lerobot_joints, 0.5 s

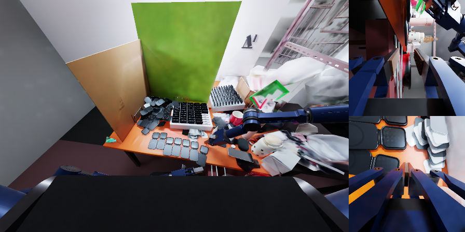R joints -26 27 -114 73 33 -7, 365 -231 32, 22 37 -90, 95 -28 12, 0. L joints 68 98 -60 -52 -42 -66, 191 -159 5, 22 -98 0, 0 0 100, 29. Torso joints 18. Base. Camera 21 -1 682, 68 1 -73, 1 -100 0
{"right_j1.pos": -25.8, "right_j2.pos": 26.5, "right_j3.pos": -113.8, "right_j4.pos": 73.0, "right_j5.pos": 32.7, "right_j6.pos": -7.3, "right_grip.pos": 0, "left_j1.pos": 68.5, "left_j2.pos": 98.4, "left_j3.pos": -60.1, "left_j4.pos": -51.7, "left_j5.pos": -41.7, "left_j6.pos": -66.0, "left_grip.pos": 39, "t1.pos": 18.0, "forward.pos": 0.0, "left.pos": 0.0, "turn_left.pos": 0.0}

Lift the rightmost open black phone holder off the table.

{"right_j1.pos": -26.3, "right_j2.pos": 28.8, "right_j3.pos": -112.4, "right_j4.pos": 71.6, "right_j5.pos": 32.4, "right_j6.pos": -5.9, "right_grip.pos": 0, "left_j1.pos": 68.5, "left_j2.pos": 98.4, "left_j3.pos": -60.1, "left_j4.pos": -51.7, "left_j5.pos": -41.6, "left_j6.pos": -66.0, "left_grip.pos": 40, "t1.pos": 18.0, "forward.pos": -0.1, "left.pos": 0.3, "turn_left.pos": 0.0}
